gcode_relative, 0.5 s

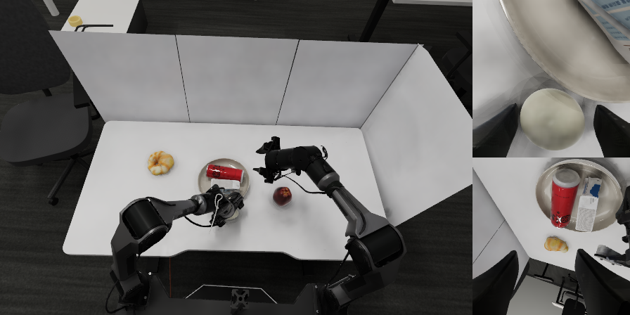R 369 -61 235, 37 51 -78, -92 12 -36, 52. L 260 25 25, 18 -18 -97, 67 -70 26, 68. Camera -83 9 994, 52 1 -85, 5 -100 2

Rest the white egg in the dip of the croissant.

T1 G91 G1 X0.0 Y0.0 Z0.0 A0.0 B0.0 C0.0 S52.5
T2 G91 G1 X-0.2 Y-0.5 Z-0.2 A0.0 B0.0 C0.0 S54.9
